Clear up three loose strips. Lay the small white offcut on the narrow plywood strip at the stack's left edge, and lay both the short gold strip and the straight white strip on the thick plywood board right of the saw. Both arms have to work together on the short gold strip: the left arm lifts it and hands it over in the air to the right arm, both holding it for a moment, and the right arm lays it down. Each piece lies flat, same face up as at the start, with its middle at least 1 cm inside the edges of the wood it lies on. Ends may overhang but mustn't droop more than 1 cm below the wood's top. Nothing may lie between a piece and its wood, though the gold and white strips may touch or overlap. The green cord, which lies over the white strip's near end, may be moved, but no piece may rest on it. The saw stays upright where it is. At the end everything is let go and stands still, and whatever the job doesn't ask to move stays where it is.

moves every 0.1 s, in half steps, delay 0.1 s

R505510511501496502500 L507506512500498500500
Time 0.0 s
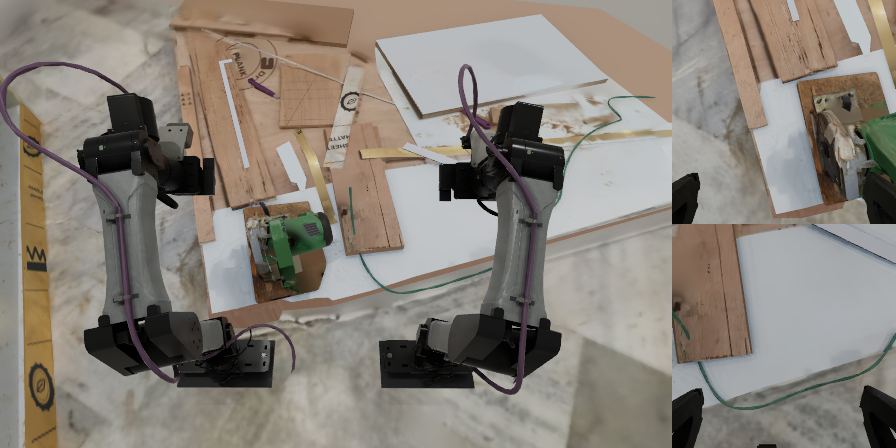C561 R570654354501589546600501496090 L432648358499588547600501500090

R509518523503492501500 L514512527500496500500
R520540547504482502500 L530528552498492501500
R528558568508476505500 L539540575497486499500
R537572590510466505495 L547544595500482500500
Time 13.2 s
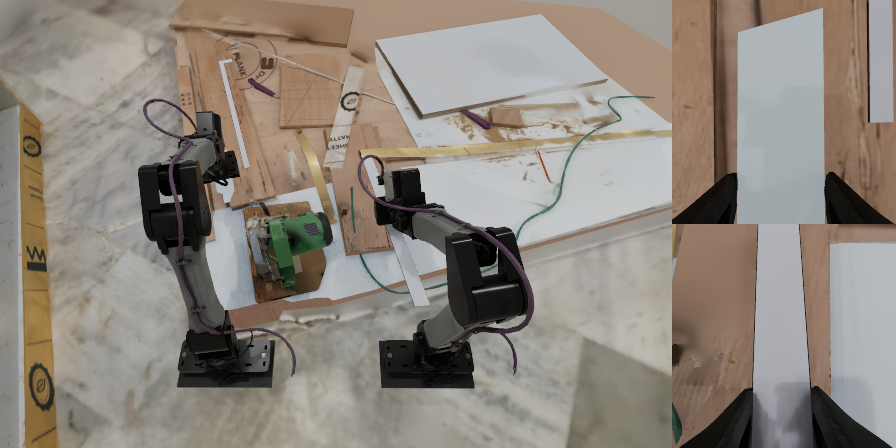C561 R539709379488578562599503516031 L424711412485591538596504527047

R509482504508510497500 L499458506512500500500
R508482505508508497500 L497456507512500500500
R507482503508506497500 L497456507512500500500
R504484502508504497500 L497462507511500498500
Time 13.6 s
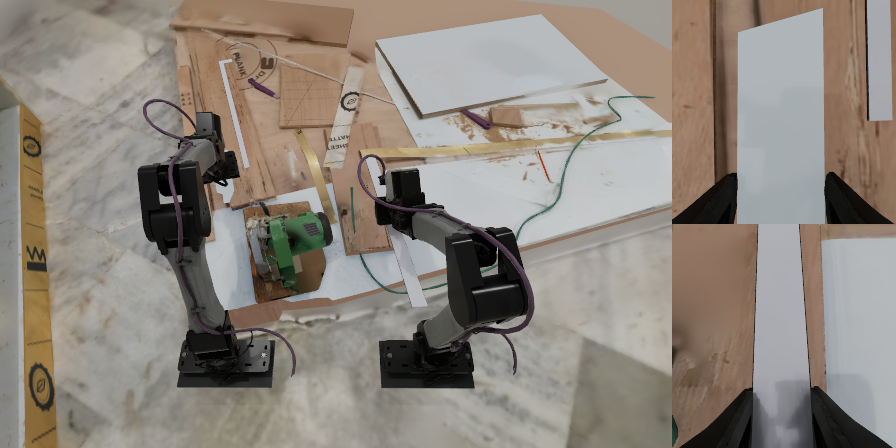C561 R540709379490578562599502513031 L424710412486591540596504526047

R504488502506502499500 L498478504506500499500
R500492504
R500496504 L502510496
R499496506 L502510496
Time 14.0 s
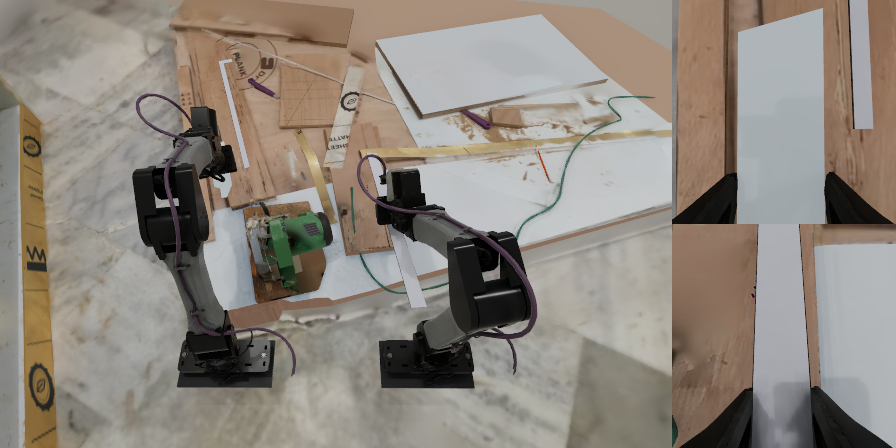C561 R541707379492577564599501511031 L424705413486589544596502526047

R498496504 L501508497
L502508499
L502508499
L501506497
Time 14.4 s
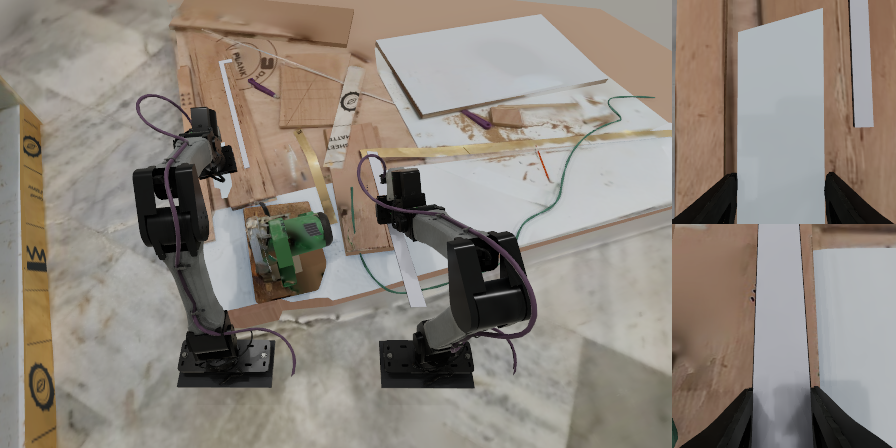C561 R541707379492576564599501511031 L424705412486589544596502526047

L502506499
L502506499
L501506497
R503512501 L485512495
R504524500500502500500 L470518490
R507536500 L445526483
R508546502 L425532478500498500500
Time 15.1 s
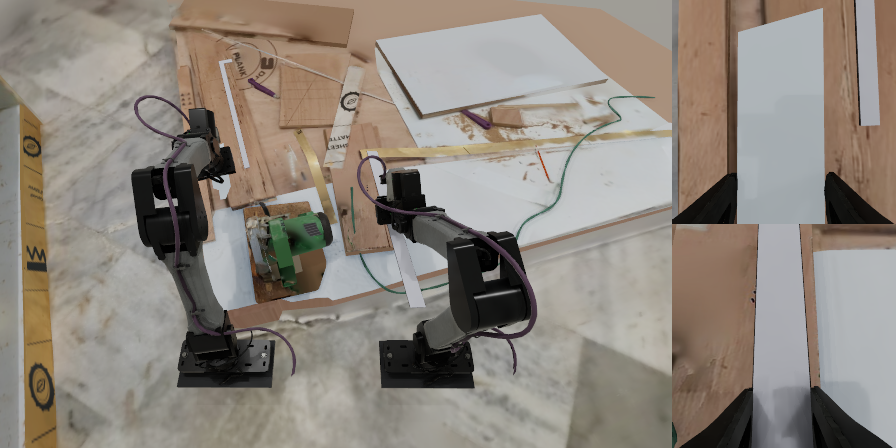C561 R541708379492575565599501511031 L422706411486589543596502526047

R508542505 L432526486
R508542505497504499500 L443526491
R508536505 L457524499504502502500
R509538504 L464528499
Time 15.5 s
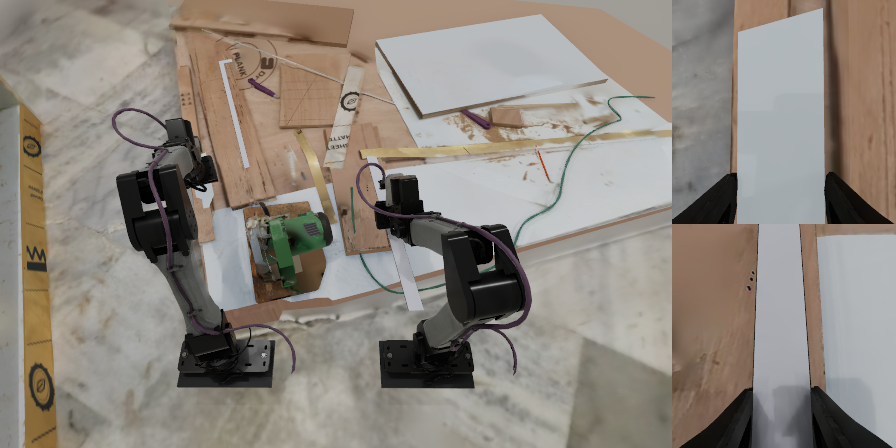C561 R541713379492576565599501511031 L410710407484590541595503530047

R511534503 L475526501
R511528503 L484532501
R509524504 L492536503
R511524503 L498536504
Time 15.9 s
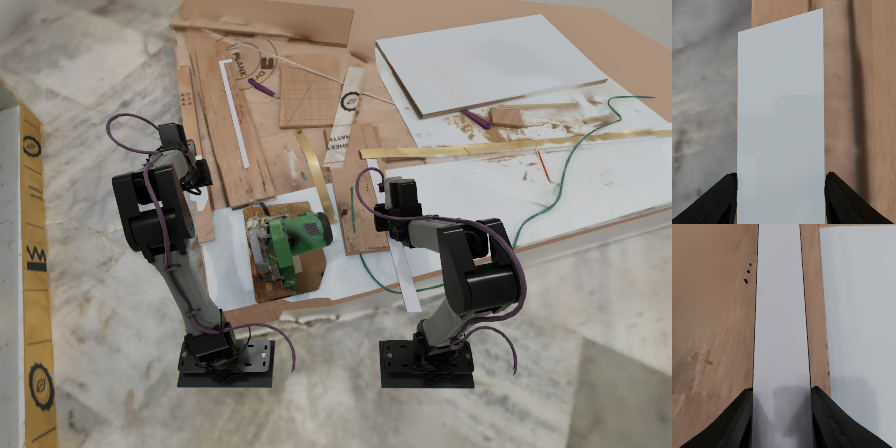C561 R541716380492575565599501511031 L406713406484589542596504529047

R512524500 L499530506
R511526498 L499526506
R511526498 L499524506
R511528498 L498526504
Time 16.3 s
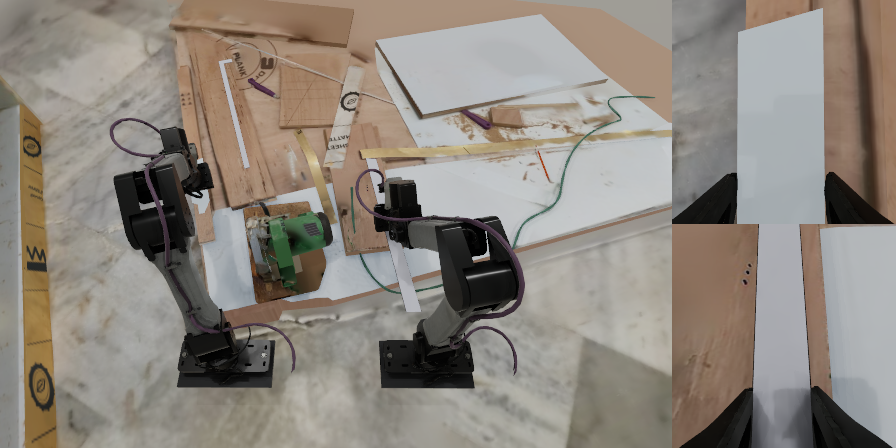C561 R541717380492575566599501511031 L406716406484589542596504528047

R512528497494504499500 L498530501
R511528498 L498530501
R511526498 L499524503
R512524497 L498518504
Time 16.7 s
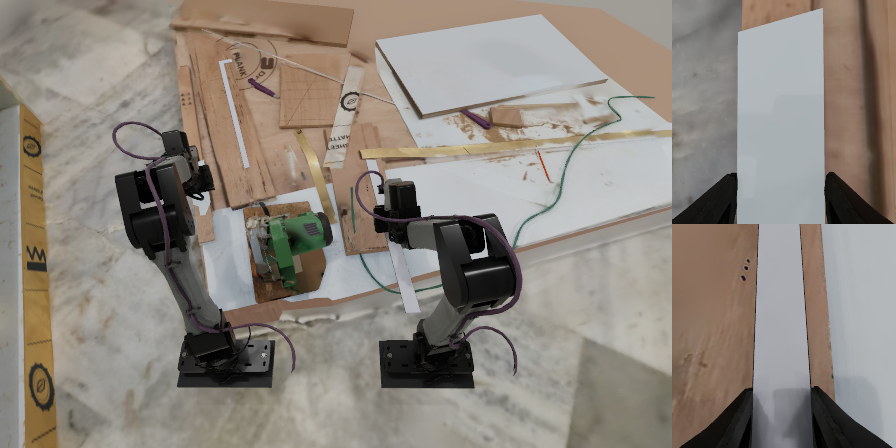C561 R541718380492575566599501511031 L406718406484589542596504528047

R512520497496504498522 L498514504502500499520
R512518497496504498522 L499512503502500499520
R512518497496504498514 L498514501499500498513
R511520495494504499500 L498514501
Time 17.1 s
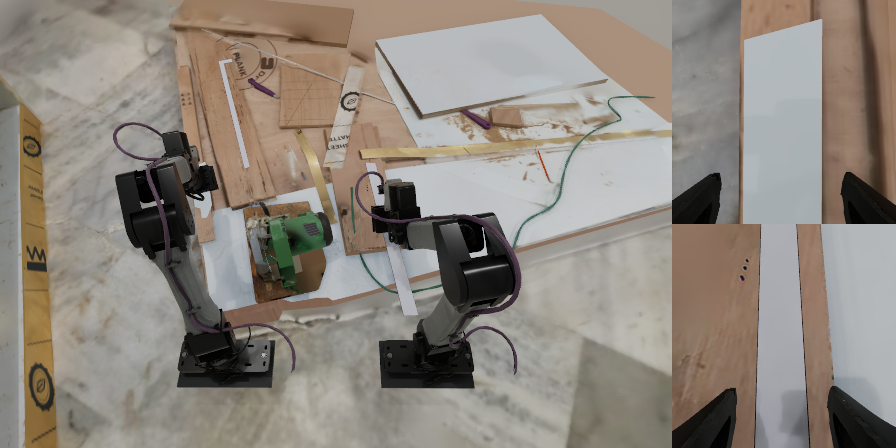C561 R541719380492574566599501511052 L406719407484589543596503528066

R510518494494502499500 L498512501
R507512496 L498506501
R503504498 L498498504
L498494504
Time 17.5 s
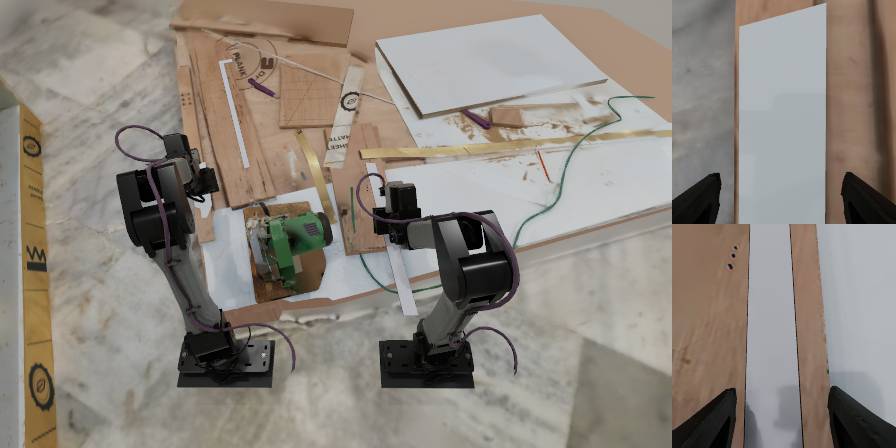C561 R542721380493576565600501509052 L406721406485590542596503528066

L498496504
L498494504
L498496504
L498496504
L500496504
L500496504
L500496504
L499496503
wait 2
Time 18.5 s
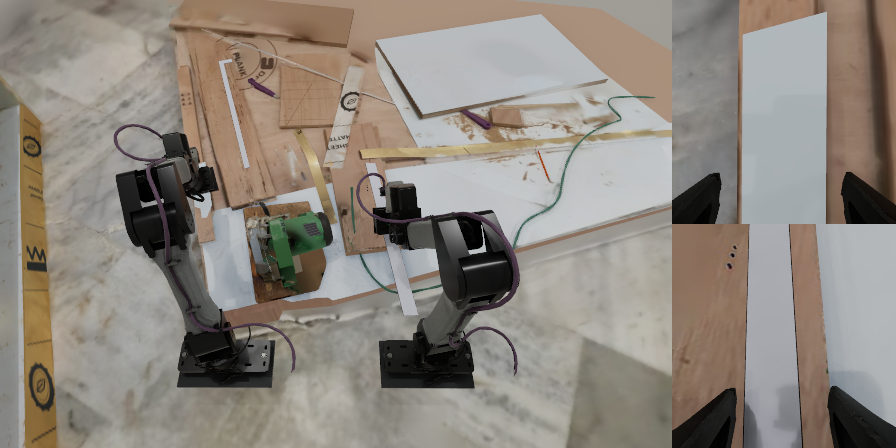C561 R542721380493576565600501509052 L406720407485589542596503528066

hold
R496462509506500501500 L498458508507500503500
R497426518511500503500 L496416517512500504500
R496392517513500502500 L501382513512500504500
R495366515514500503500 L511356507511500503500
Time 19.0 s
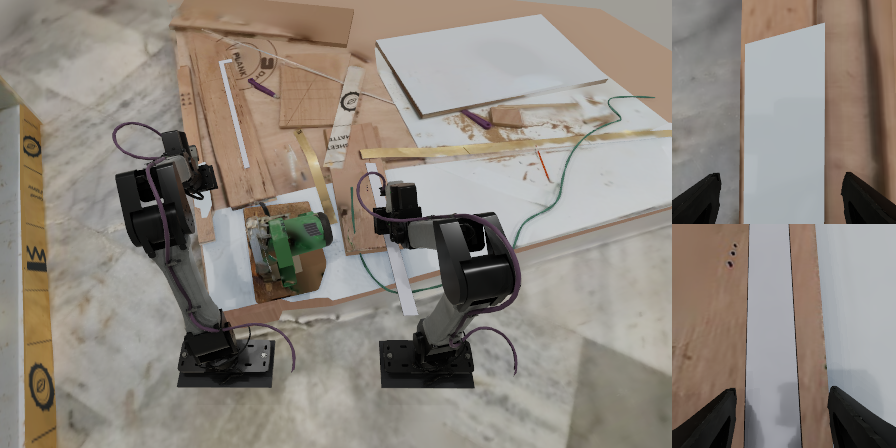C561 R542718379493576565600501509052 L405718408485589543596503528066

R489368493508500502500 L556382496506500501500
R485384469 L598426487496500498500
R477402444493498500507 L641476485488500496500
R471408431490498499507 L656502490485498495500
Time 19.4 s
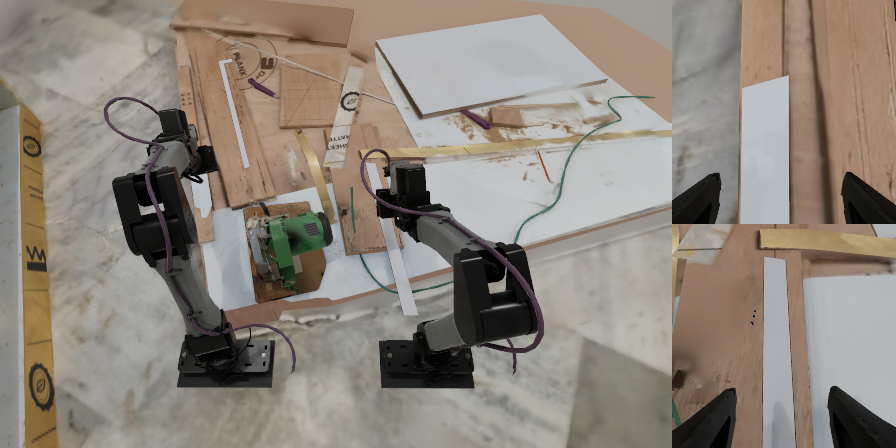C561 R542700381492571570600501509052 L410701411484586549596503527066

R471422431487498498508 L646500492488494496500
R477434437487500498500 L633492495492490498500
R488466446485502498500 L627494496492488498495
R495490454483504496500 L631504494490488499495
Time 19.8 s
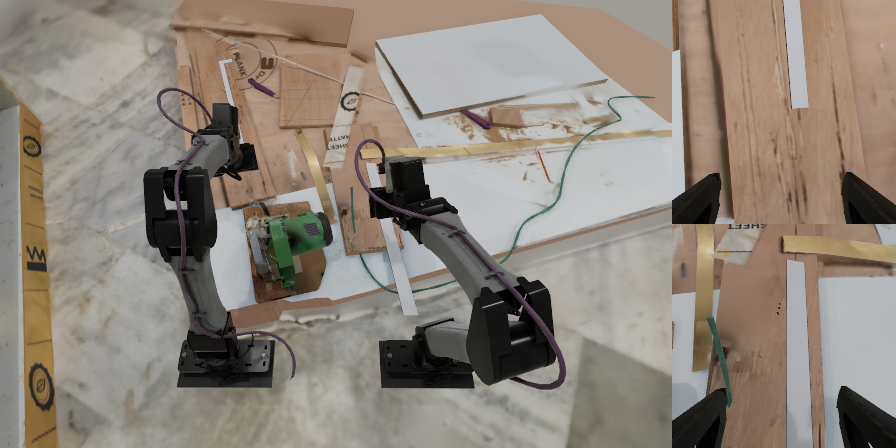C561 R536687373490573567599501513063 L437701412489589545598501521066

R499498468488504496500 L630512490487488501495
R500490481494504499500 L631514487487486501500
R499480494 L625512486487486501500
R498474501506502501500 L618510486487486501500
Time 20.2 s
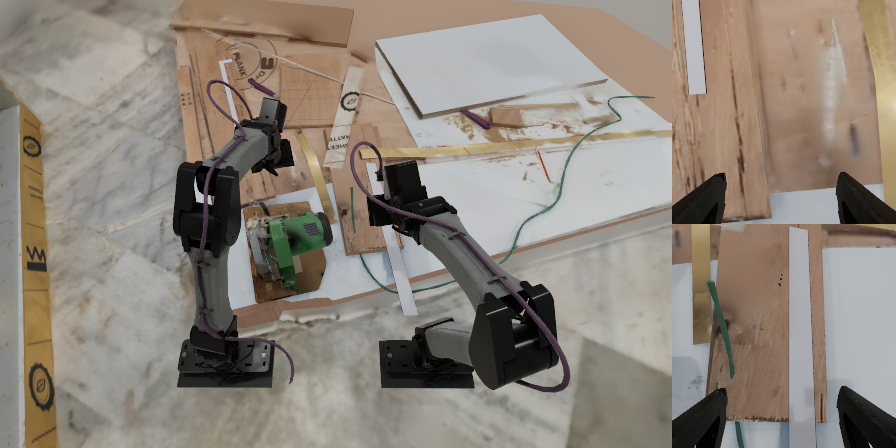C561 R536689366492580560599500512063 L462700414491590543598500520060

R496472505508502502500 L605510484486488504500
R496470505508502502500 L593512483486488504500
R496472505508502502500 L576514479487488506500
R497480502507502503500 L563514477485488507500
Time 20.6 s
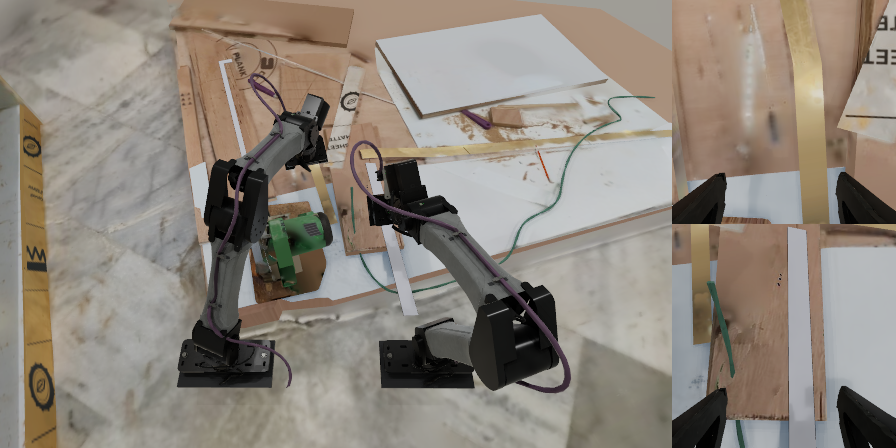C561 R536687366493579560599500512063 L486700416494591541598498520060

R498492501 L540528473483488511500
L522542470482490513500
L499542468482492513500
L488532472487492513500
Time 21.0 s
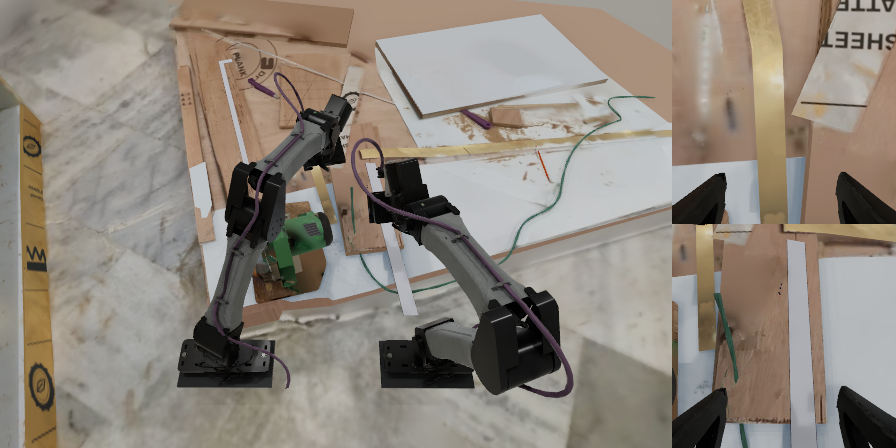C561 R536685367493578562599501511063 L496703415493593537598499522060

L486516481492492510500
L487504487495494508500
L490504487497496507500
L491504489497496507500
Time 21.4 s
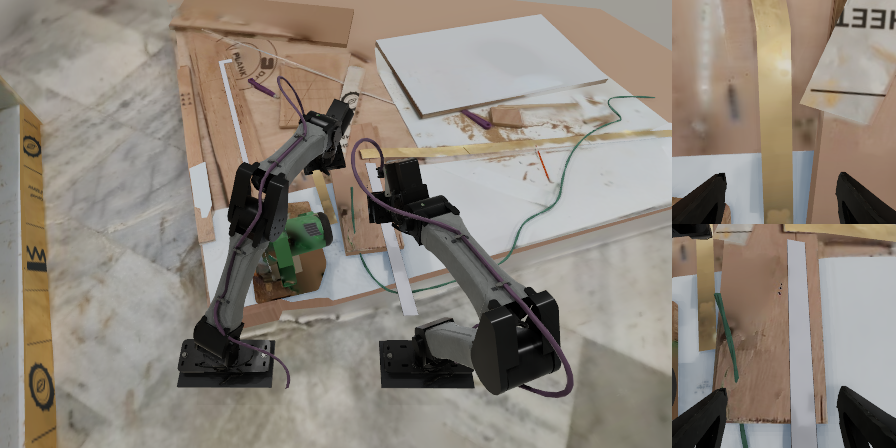C561 R536685367493578562599501511063 L495705414491594534597501523060

L491504489497496507500
L494504490497498507500
L497504492
L500504496
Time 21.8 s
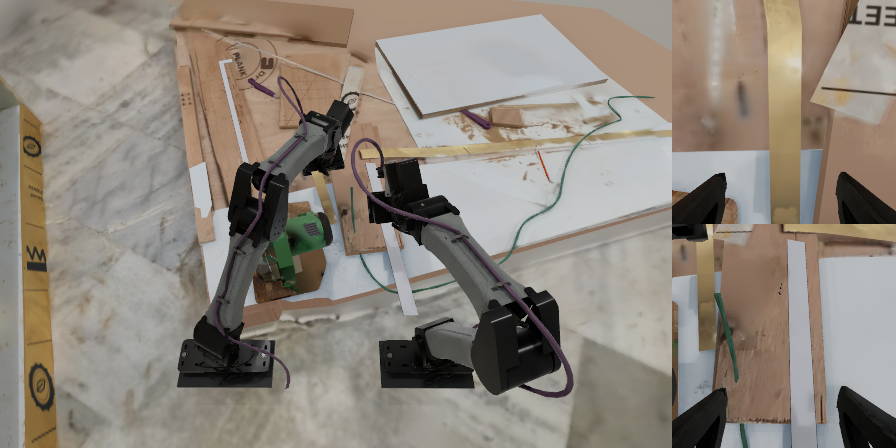C561 R536685367493578562599501511063 L494705413487594533597504525060

hold
hold
hold
L497522502500500500495
L494540506500500500495
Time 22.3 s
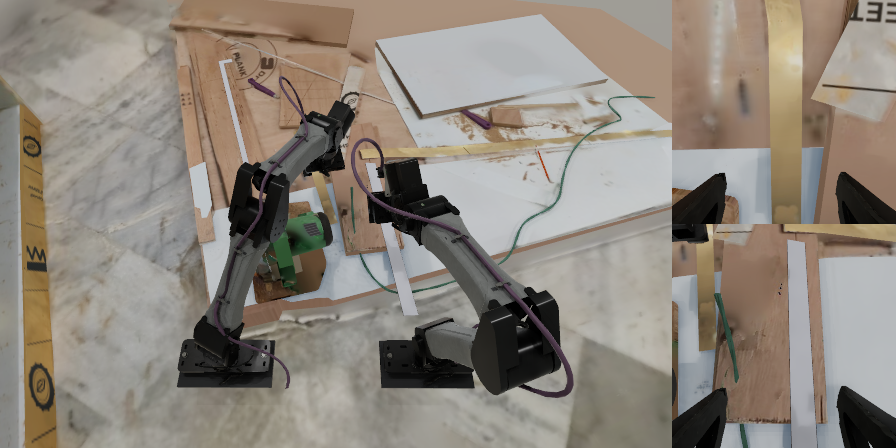C561 R536685367493578562599501511063 L494705412487594532597505525059

L491566508499500498494
L489580516
L493574519
L495560519
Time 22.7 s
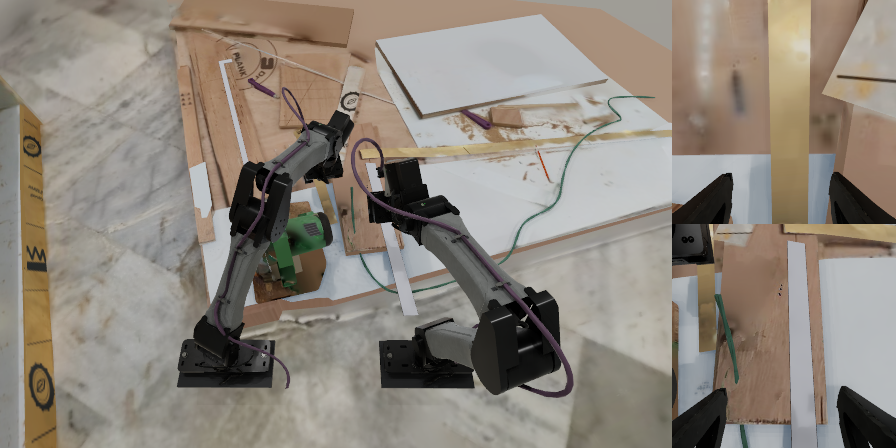C561 R536685367493578563599501511063 L493714411486594531597507525052

L497540518505502497500
L499530517505502497500
L500526514505502497500
L498528513
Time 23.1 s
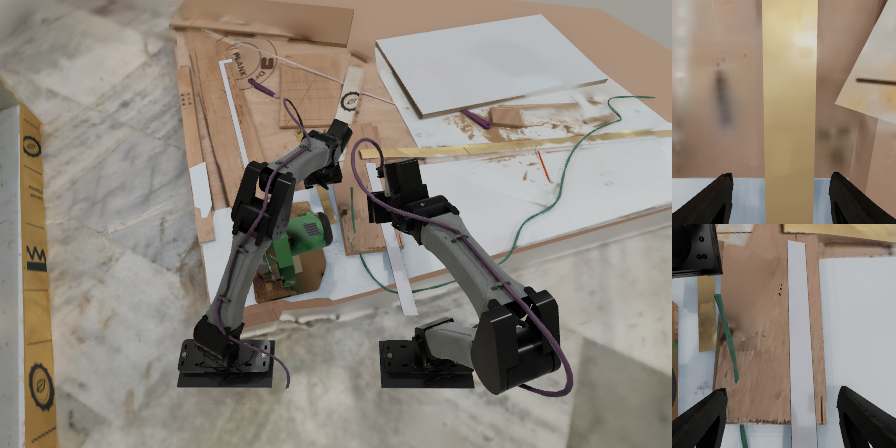C561 R536685367493578563599501511063 L493720412486594531597506525052

L495526508501502497495
L495518508499502498495
L494514506499502498494
L494510506
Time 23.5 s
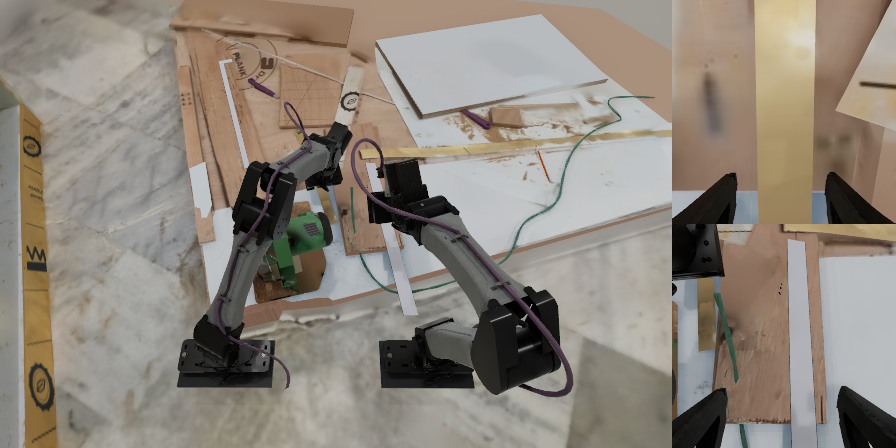C561 R536685367493578562599501511063 L494723413486594532597505525047

L494508506499502498492
L494508506499502498494
L496508505499502498491
L498508501499502498494
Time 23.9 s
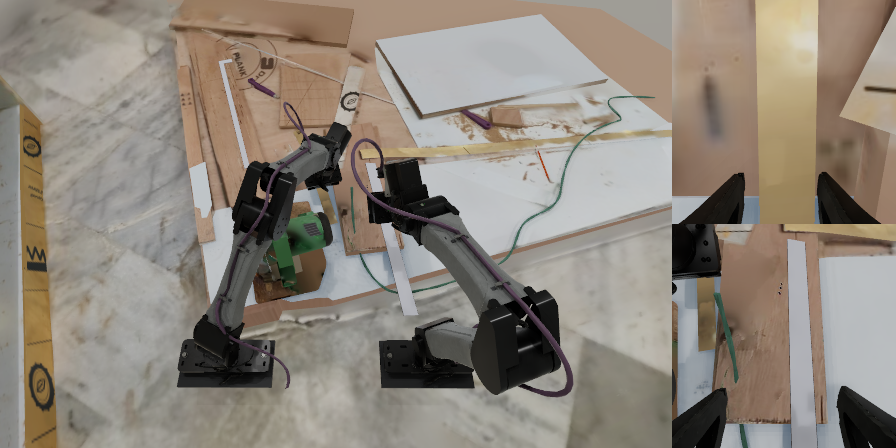C561 R536685367493578562599501511063 L493724414487594532597505525038

L500508500500502500492
L499508498500500500495
L498510497498500501492
L499510494498500501493
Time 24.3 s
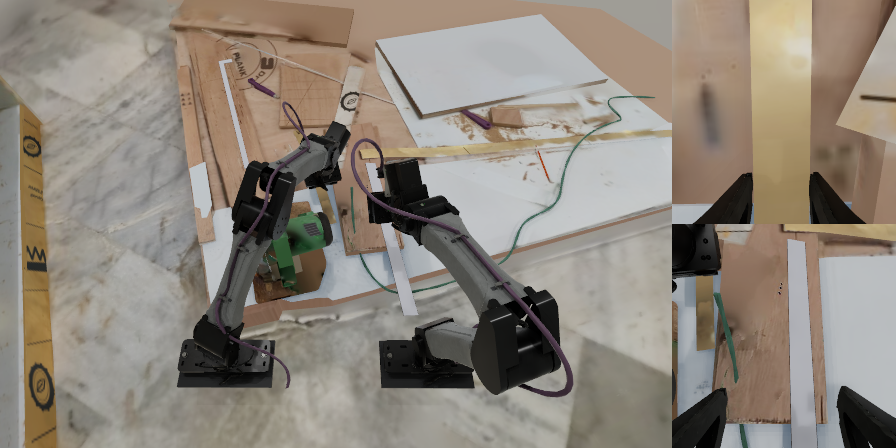C561 R536685367493578562599501511063 L493724415488593533597504524030

L499510494498500501494
L499510494498500501494
L500490500502496499504
L501470506503494498500
L501466506503490498500
L500460504502486496500
L501438506505486497500
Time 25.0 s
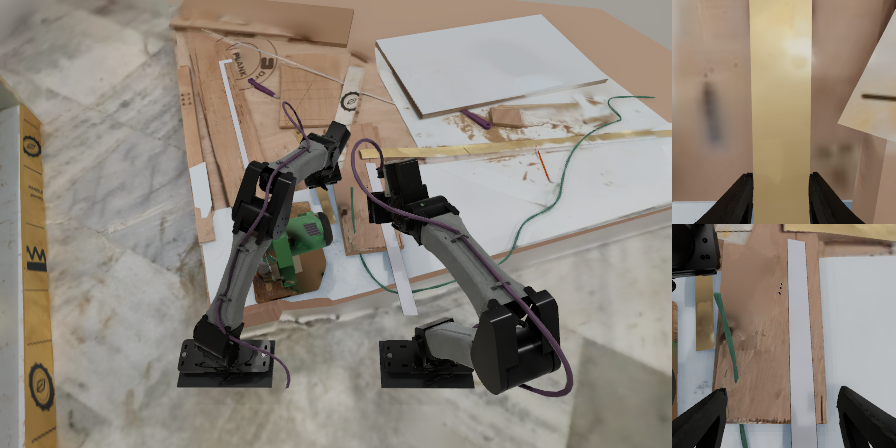C561 R536685367493578562599501511063 L493723414487594533597504525030

L503420508507486496500
L502398503507488496500
L502382499508490497500
L502394496508494497500
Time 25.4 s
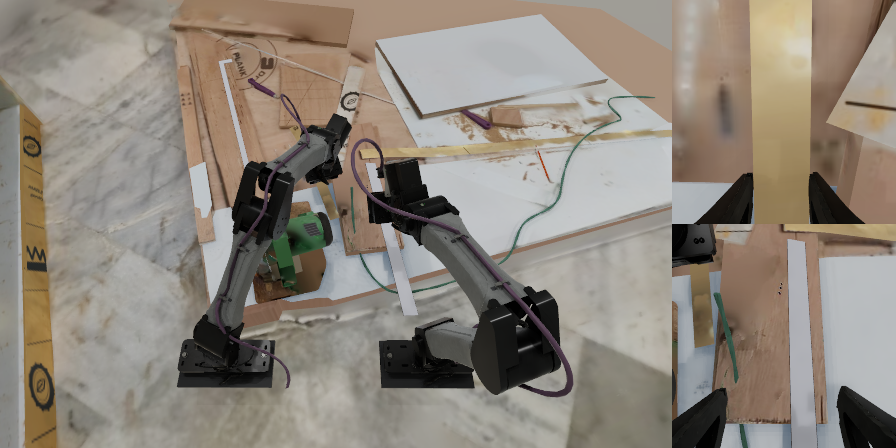C561 R536685367493578562599501511063 L493717415487594532595503530030

R487492501502496499500 L502384492508494497500
R473482502503494501500 L502368487509496499500
R473480502506494501500 L503366493512496497500
R458474500507492503500 L503360482512496497500
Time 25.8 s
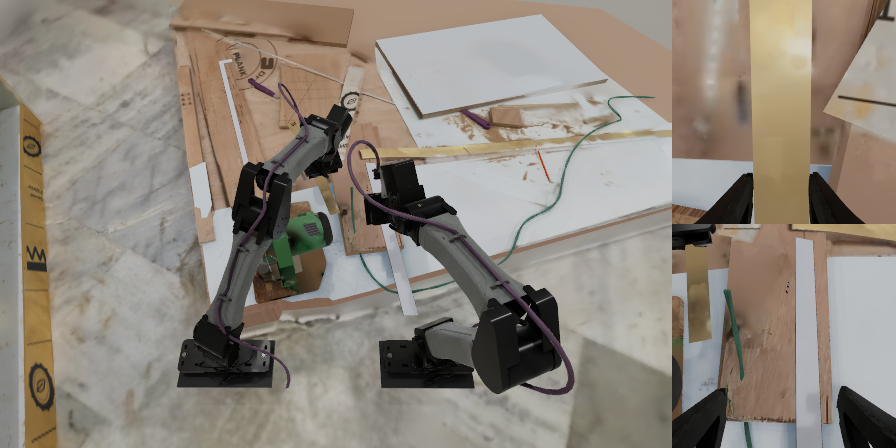C561 R533686366491578562599501514063 L493709414486594530595504531030

R442468501509490504500 L503360463509496499500
R450468503509492504500 L505374466509496499500
R449464506509494504500 L510376463511498498500
R455464507511496503500 L511384460511498498500
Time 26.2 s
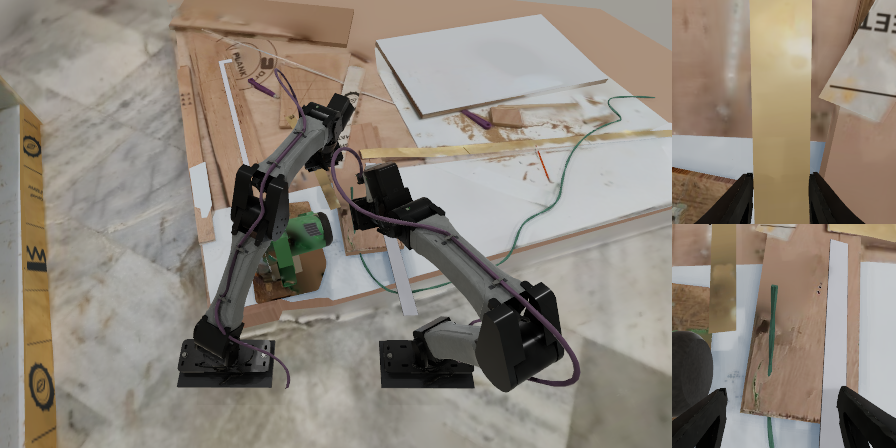C561 R524685364485578561597501523063 L493700411486595529595505531030

R450464507511496503500 L507392458511496498500
R466468509509498504500 L505402471512496497500
R475470513509502504500 L505412478512496497500
R479470511509502504500 L501424483512496500500
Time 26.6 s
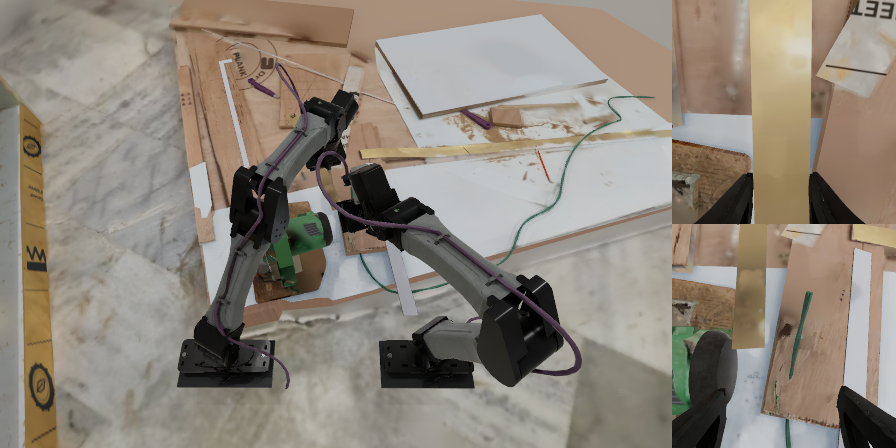C561 R517684362482577561596501528063 L494694407486595527595506531030

R473470510509500504500 L503430486512496500500
R476470510508500505500 L506430487513498499500
R480470513508502505500 L507430489512498497500
R485470514508502505500 L506432491512498497500
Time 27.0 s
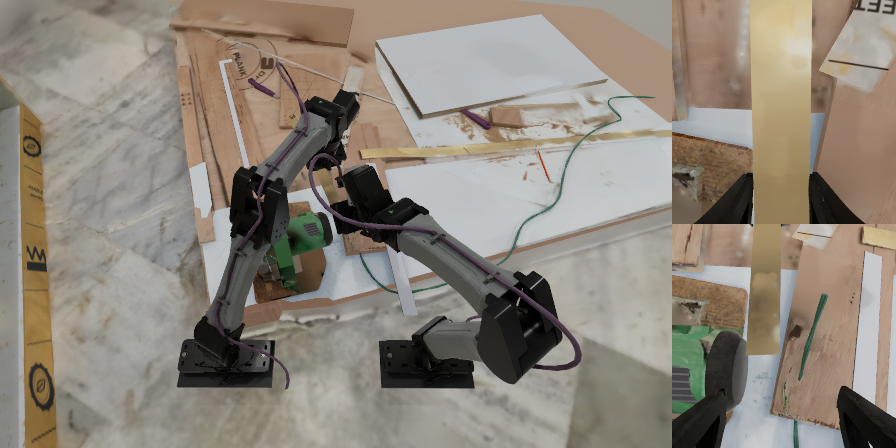C561 R514684362480577561595500530063 L494694405485595527595507531030

R484474512508502505500 L505432492514498496500
R483476511507502503500 L504432495514498496500
R482478509507502503500 L505432497514498496500
R486476511507502503500 L504432495514498496500
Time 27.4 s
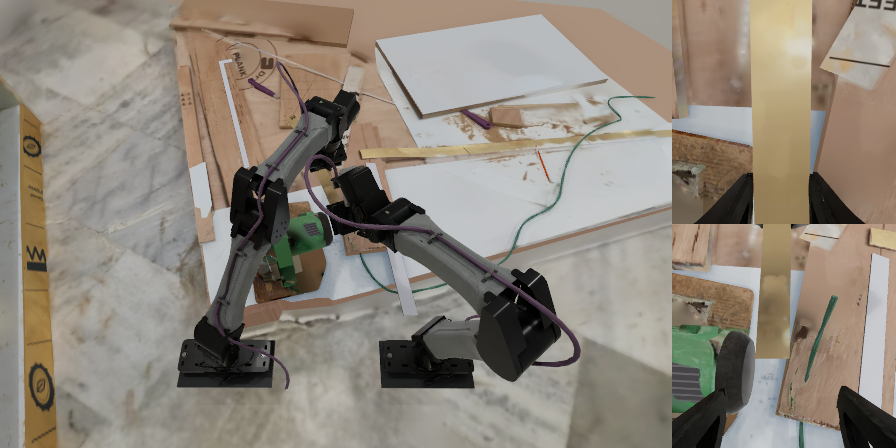C561 R512684361479577560595501532063 L494694405484595526595507531030

R494474513509504504500 L505436497514498496500
R498472515509506504500 L503448498512498497500
R498472515508506505500 L500472500507498500500
R497474514507504503500
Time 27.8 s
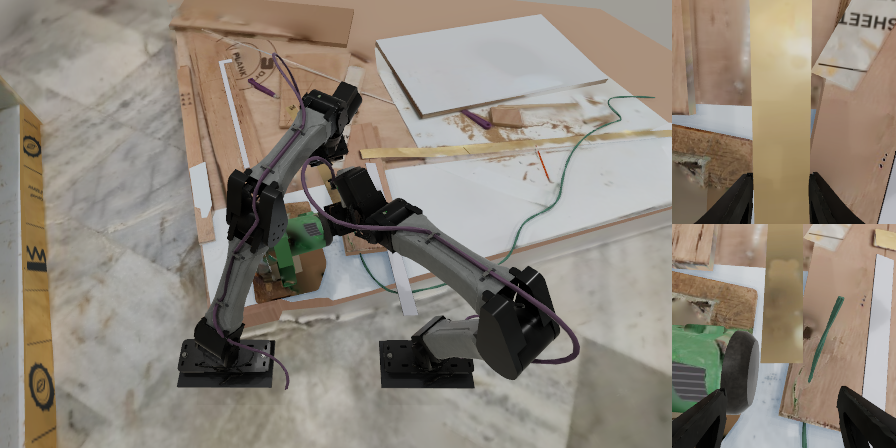C561 R511684361479577560595500533063 L495684404486594532595503532030

R497474514507504503500 L498514501
R498478513507504503500 L498518501
R500488507 L501516502
R502496503 L501516502
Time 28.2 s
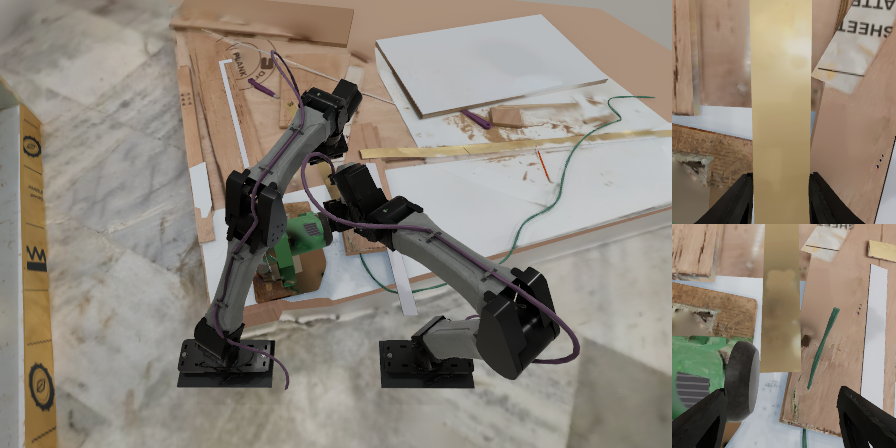C561 R510682362479575562595500532063 L495683404485593533594503533030

L501516502
L501516502
L501516502
L501514502
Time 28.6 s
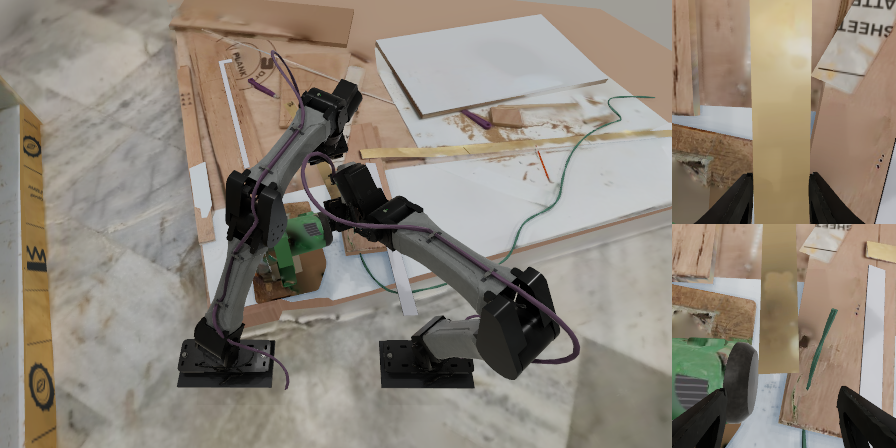C561 R510682362479575563595500531063 L495683404485593532594504533030

L501508502
hold
hold
hold
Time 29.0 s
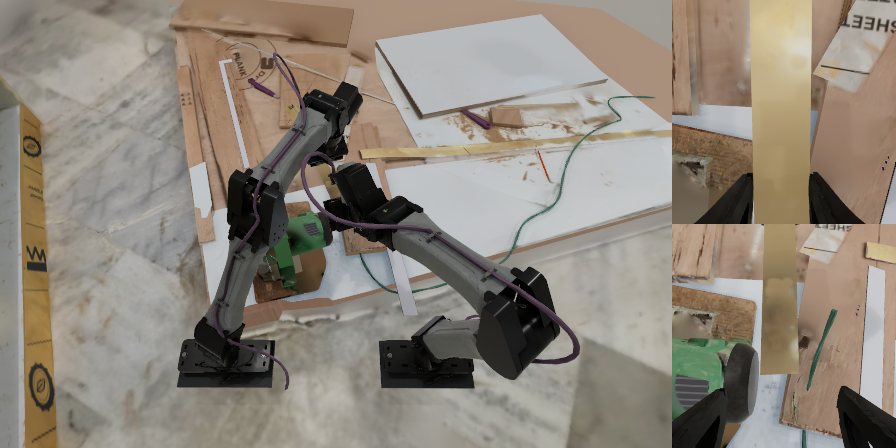C561 R510682363479575563595500531063 L495685404484594531594505533030

R495508510
R492516521
R487528532
R487536536
R489532535
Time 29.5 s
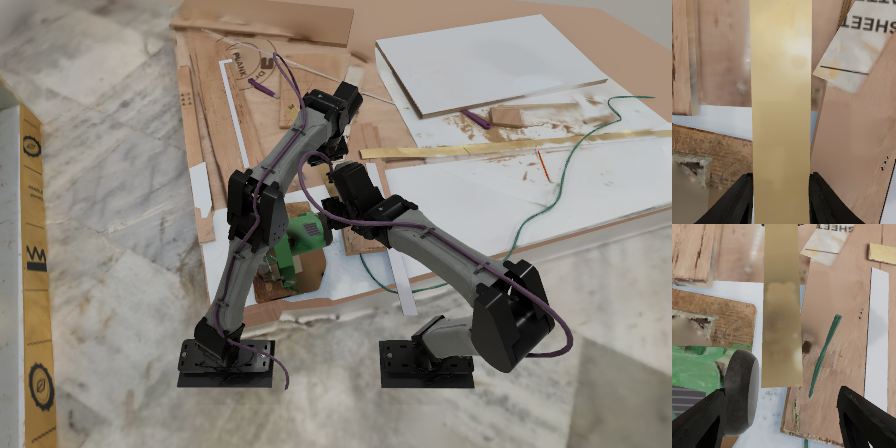C561 R509684365480575563595500530063 L495685404485594531594505533030

R490520525
R490516522
R491514520
R493516519
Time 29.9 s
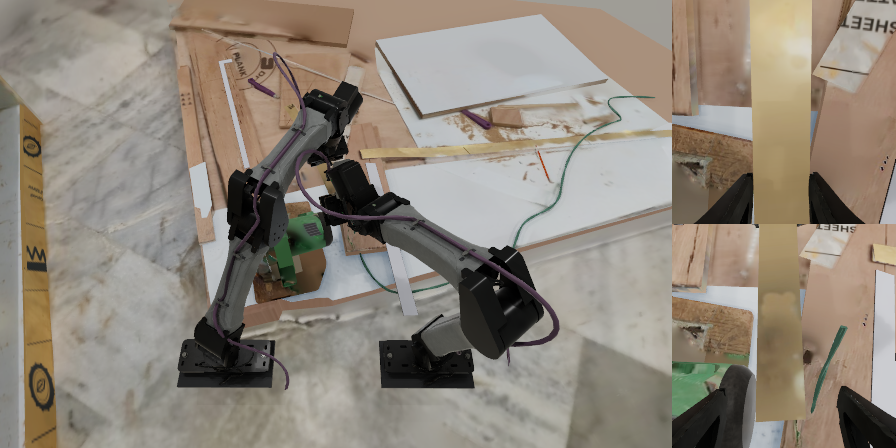C561 R508687369480574564596501529063 L495685404485594531594505533030

R492516514
R492514514
R492514514
R493516516
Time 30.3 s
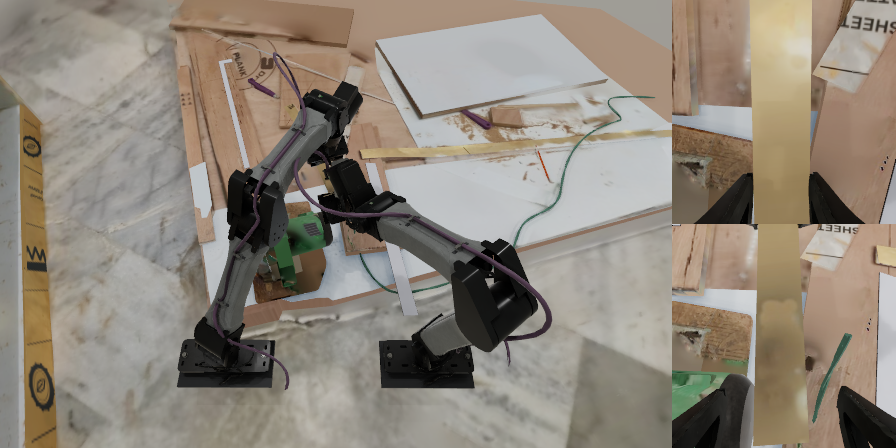C561 R507689371480574564596501529063 L495685404485594531594505533030

R495512510499496498495
R497510507497496499495
R499506503497496499487
R498506501499496498490
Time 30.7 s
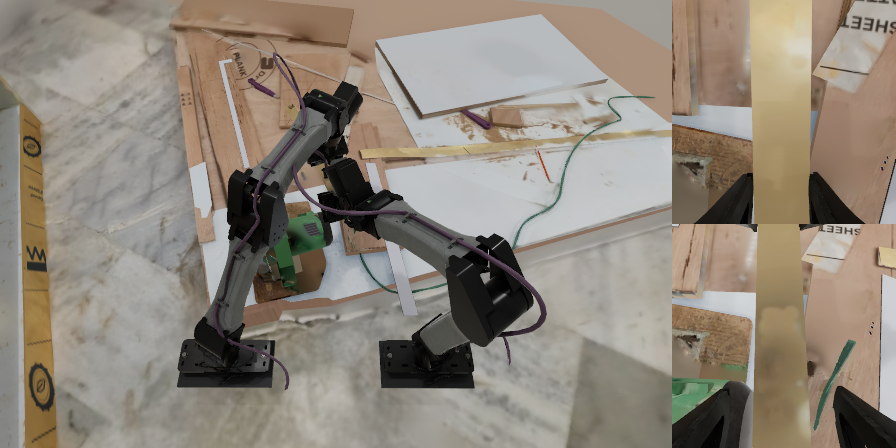C561 R506690373480574564596501529056 L495685404485594531594505533030

R500510500499496498486
R500510500499496498490
R500512500497496499487
R501512497496496498492
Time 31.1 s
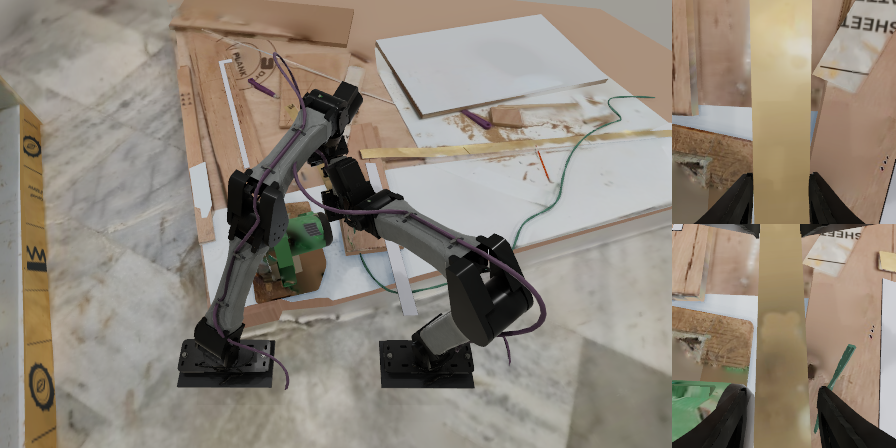C561 R506689373479574564595501530040 L495685404485594531594505533030

R502512496496498498487
R501506497499498498490
R502506496499500498481
R502506496499500498482
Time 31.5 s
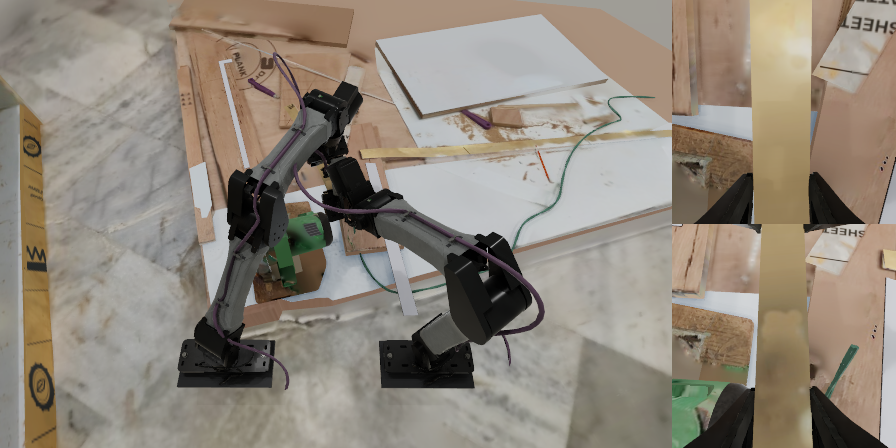C561 R506690374478574563595501531029 L495685404485594531594505533030

R502506496499500498482
R502506496
R502506496
R502506496
R502506496
R502506496
R502504496
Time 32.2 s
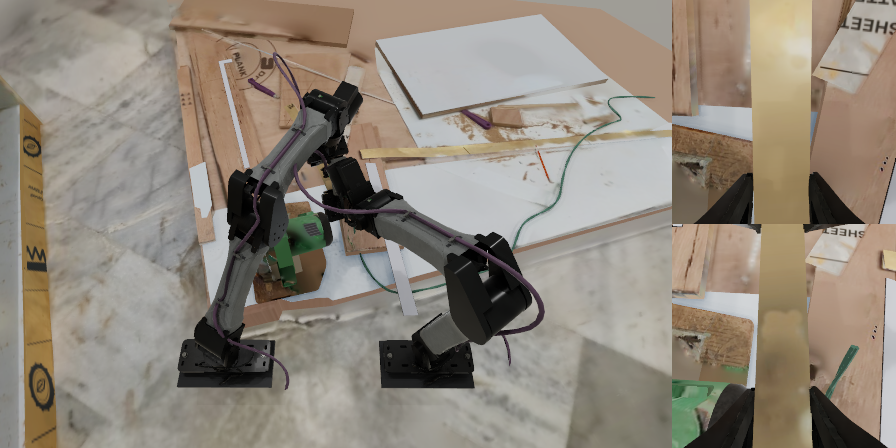C561 R506690374478574564595501531029 L495685404484594532594505533030

R502504496
R502504496
R502504496
R502504496
R502504496
R502504496
R503504498 L499500498499500498533
R503504498 L500500500499500498533
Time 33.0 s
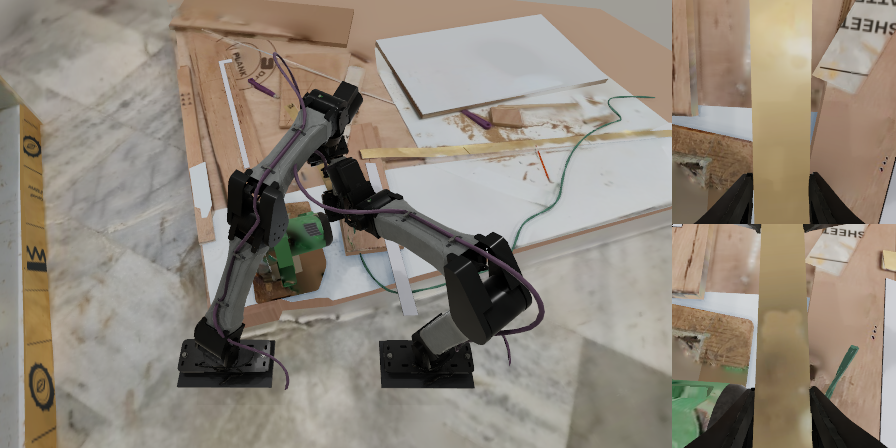C561 R506691373479574563595501531029 L495685404485594532594505533036

L500500500499500498521
R495490508
R494486509505500504490
R494486509505500504490
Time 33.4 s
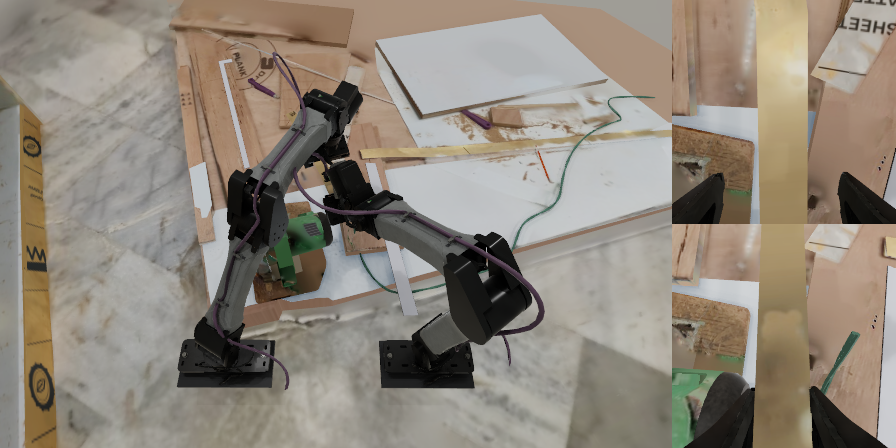C561 R507693372480577561595499532029 L495685404485594532594504533062

R494486509505500504490 L499476498502500499500
R494486509505500504490 L498452497505500497500
R494488509505500504490 L488432491508500497500
R494488509505500504490 L473430484504500500500
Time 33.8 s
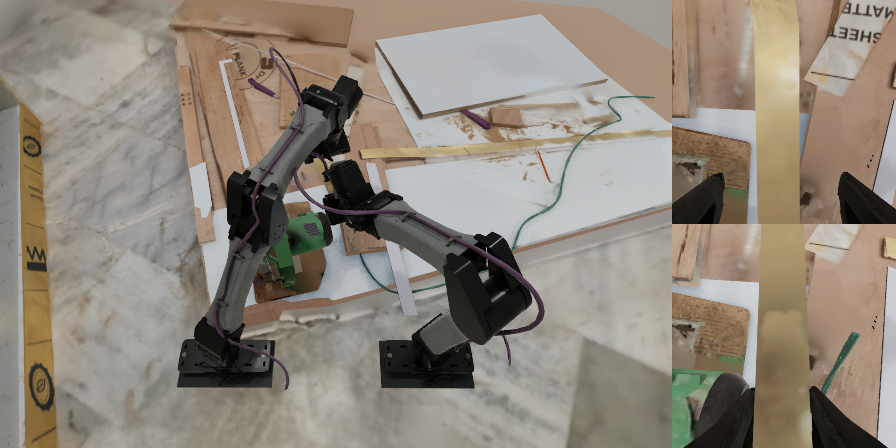C561 R507693372480576561595500532028 L496680405487593535595501533062

R509480499506504506490 L457454480
R521474489506508506490 L443462481500502504500
R549474472505516504490 L431472487
R575480458502522503490 L430472494506502501500
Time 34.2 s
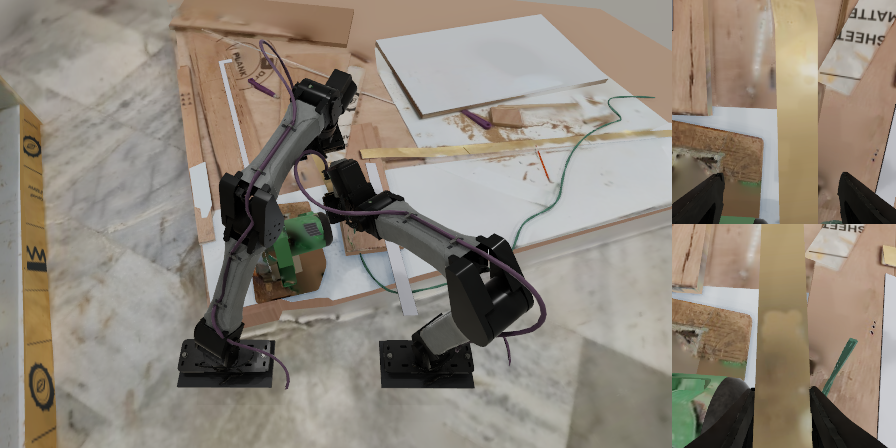C561 R507690372479574564595501531028 L490676403486593533595503532062

R574492459498522501490 L452474502509502499500
R580504455494524499490 L450472503511504498507
R582512449493526497490 L445472506513506499507
R582516449492524495490 L444474501511506498500
